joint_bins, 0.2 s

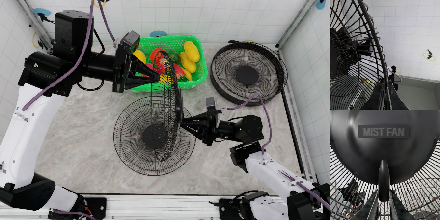R joints 20 75 25 57 -63 33, 242 -66 235, 16 99 5, 89 -12 -45, 11. L joints -23 96 117 -57 68 -57, 276 22 439, -7 -97 -22, 0 -22 97, 3. Camera -1 -5 857, 42 0 -91, 1 -100 0

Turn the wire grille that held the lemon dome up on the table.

128 127 128 126 128 128 0 128 128 128 128 129 127 100
